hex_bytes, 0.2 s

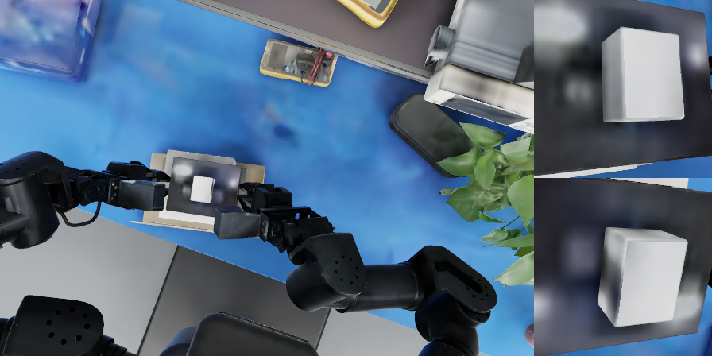R -36 1037 32, -46 82 34, 14 -32 94, 14. L -205 1037 49, 51 86 5, -14 14 -98, 15. Camera 1279, 0 100 6, 100 0 0

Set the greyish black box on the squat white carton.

8467F18A18037F87EEDDF7577FB80E7FF8047EDDEC
